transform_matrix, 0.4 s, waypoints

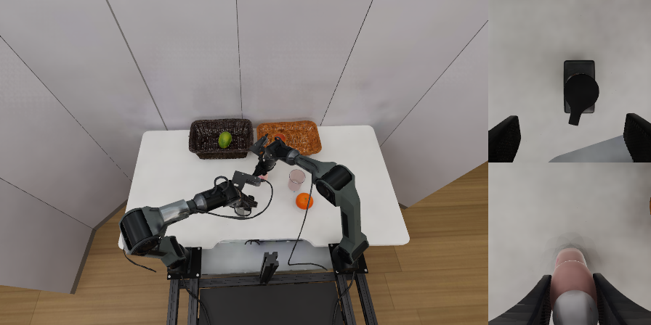R 360 -24 85, 16 17 -97, 72 -69 0, 31. L 183 84 172, 27 -8 -96, -31 -95 0, 78. Camera -174 42 1078, 50 1 -87, -2 -100 -3
right matrix: 0.674 0.722 0.156 0.360 0.702 -0.692 0.167 -0.024 0.228 -0.003 -0.974 0.085; gripper: 0.031
left matrix: 0.911 -0.314 0.267 0.183 -0.302 -0.950 -0.084 0.084 0.280 -0.004 -0.960 0.172; gripper: 0.078

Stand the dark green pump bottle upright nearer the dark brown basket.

right matrix: 0.676 0.722 0.148 0.358 0.704 -0.692 0.160 -0.025 0.218 -0.004 -0.976 0.076; gripper: 0.054
left gripper: 0.079
